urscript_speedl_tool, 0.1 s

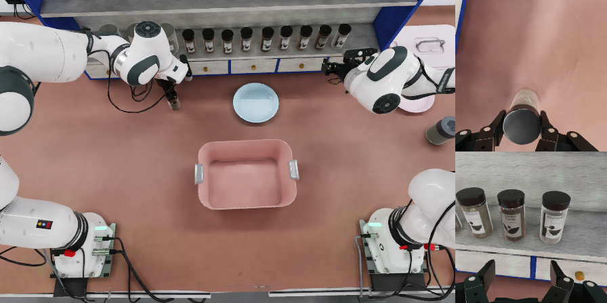R 389 873 683, -11 53 84, 99 0 13, 72. L -222 961 587, 0 100 1, 31 0 -95, 45. Camera 1045, -1 94 35, 100 1 0

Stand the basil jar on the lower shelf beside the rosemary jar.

speedl(in_tool([-0.014, -0.110, -0.034, 0.03, -0.02, -0.02]), a=5) # right
rq_move(49) # right
speedl(in_tool([0.004, 0.003, -0.093, 0.00, -0.01, -0.34]), a=5) # left
rq_move(240) # left
